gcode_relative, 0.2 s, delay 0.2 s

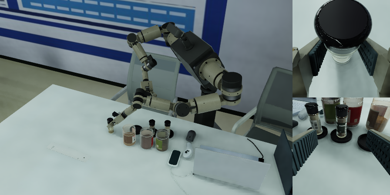R 352 30 127, 22 91 -35, 97 -24 0, 61. L 641 87 66, 44 -51 -74, -76 -65 0, 38. Camera 927 1531 1276, -29 -77 -56, -94 35 0

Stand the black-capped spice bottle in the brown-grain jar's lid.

T1 G91 G1 X0.0 Y0.0 Z0.0 A0.0 B0.0 C0.0 S61.7
T2 G91 G1 X0.3 Y0.1 Z11.5 A0.0 B0.0 C0.0 S0.0
